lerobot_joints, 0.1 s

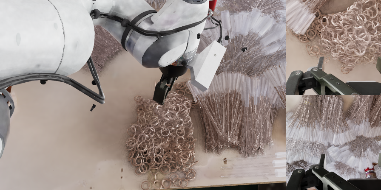R joints -4 -63 -8 -161 -4 125 -9, 344 -445 388, 46 -2 -89, 0 100 -3, 88. L joints -31 32 -15 -96 12 124 -115, 486 -75 136, 2 5 -100, -89 46 1, 88. Camera -3 4 890, 53 -1 -85, -2 -100 0
{"right_j1.pos": -3.6, "right_j2.pos": -63.0, "right_j3.pos": -7.5, "right_j4.pos": -161.0, "right_j5.pos": -4.2, "right_j6.pos": 125.4, "right_j7.pos": -8.9, "right_grip.pos": 100, "left_j1.pos": -31.3, "left_j2.pos": 32.1, "left_j3.pos": -14.7, "left_j4.pos": -95.7, "left_j5.pos": 12.5, "left_j6.pos": 124.4, "left_j7.pos": -115.4, "left_grip.pos": 100}

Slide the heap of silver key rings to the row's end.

{"right_j1.pos": -3.6, "right_j2.pos": -63.0, "right_j3.pos": -7.5, "right_j4.pos": -161.0, "right_j5.pos": -4.2, "right_j6.pos": 125.4, "right_j7.pos": -8.9, "right_grip.pos": 100, "left_j1.pos": -34.9, "left_j2.pos": 31.8, "left_j3.pos": -14.0, "left_j4.pos": -95.1, "left_j5.pos": 10.7, "left_j6.pos": 122.1, "left_j7.pos": -126.6, "left_grip.pos": 100}
